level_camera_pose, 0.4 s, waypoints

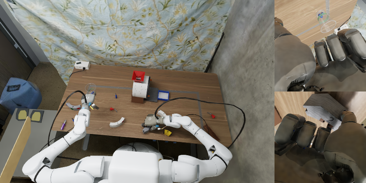R 97 1280 472, -3 100 2, 86 4 -51, 33, tips -37 -151 234, -35 -195 235, -9 -152 134, 12 -153 130, 32 -157 124. L -316 1138 622, -9 97 24, -31 -26 92, 95, tips -66 118 226, -70 232 225, -23 155 128, -2 156 126, 18 164 119. Camera 1329, 1 84 54, 100 -1 0
R524820368497600502586504449033t500500500i500500500m500500500r500500500l500500500 L421784406491597524469474592095t500500500i500500500m500500500r500500500l500500500

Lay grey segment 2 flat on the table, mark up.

R524822368497600502586504448000 L421784406492597524469474592095
